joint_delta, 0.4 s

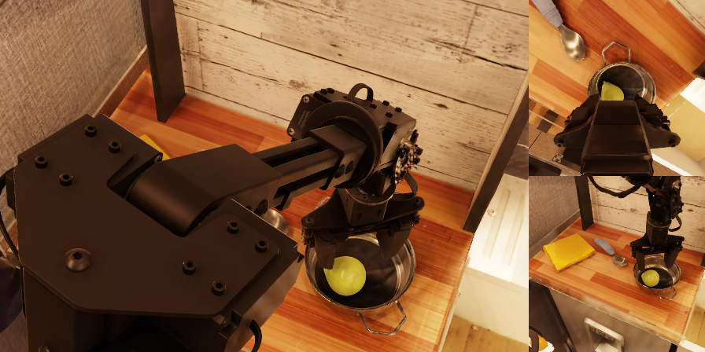R joints -12 16 24 0 51 -49, 303 -67 58, 0 1 -100, 60 -80 -1, 44. Camera -6 -124 605, 51 24 -82, 42 -91 0

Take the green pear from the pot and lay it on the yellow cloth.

R495506502498498493501
